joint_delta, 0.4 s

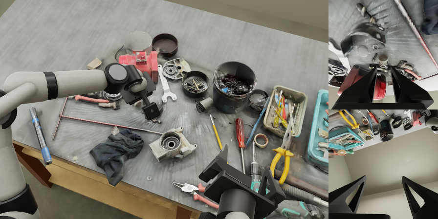R joints 17 67 114 -141 24 -49 -89, 274 -251 364, 93 1 -36, 10 95 29, 89. L joints 43 166 77 -102 33 11 -71, 523 102 44, 16 20 -97, -78 63 0, 34. Camera 4 -191 947, 48 18 -86, 35 -94 0

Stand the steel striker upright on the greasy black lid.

L525510490501484505526501
